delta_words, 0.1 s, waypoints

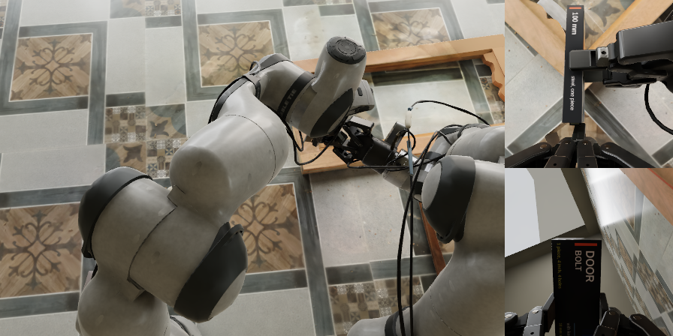R 210 992 534, -83 -1 56, -22 93 -31, 49. L 168 960 478, 1 100 0, 80 -1 -60, 1. Camera 1192, 1 92 39, 100 -1 0

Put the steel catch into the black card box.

R right 0 tipaway 0 L left 1 up 2 near 3 tipaway 0 close 1
